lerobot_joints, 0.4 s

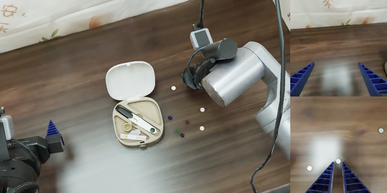R joints -29 -19 15 -85 -14 73 -67, 477 -214 19, 47 0 -88, -1 -100 0, 21. L joints 4 8 0 -120 14 53 95, 439 218 115, 81 -13 -57, -14 -99 2, 103. Camera 153 38 881, 34 -11 -94, -31 -95 0
{"right_j1.pos": -28.9, "right_j2.pos": -19.5, "right_j3.pos": 14.7, "right_j4.pos": -85.1, "right_j5.pos": -14.1, "right_j6.pos": 73.4, "right_j7.pos": -67.5, "right_grip.pos": 20, "left_j1.pos": 3.7, "left_j2.pos": 8.5, "left_j3.pos": 0.3, "left_j4.pos": -119.7, "left_j5.pos": 14.1, "left_j6.pos": 52.9, "left_j7.pos": 95.2, "left_grip.pos": 100}

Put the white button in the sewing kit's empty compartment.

{"right_j1.pos": -29.2, "right_j2.pos": -20.0, "right_j3.pos": 16.0, "right_j4.pos": -83.3, "right_j5.pos": -14.4, "right_j6.pos": 71.7, "right_j7.pos": -66.8, "right_grip.pos": 20, "left_j1.pos": 3.7, "left_j2.pos": 8.5, "left_j3.pos": 0.3, "left_j4.pos": -119.7, "left_j5.pos": 14.1, "left_j6.pos": 52.9, "left_j7.pos": 95.2, "left_grip.pos": 100}
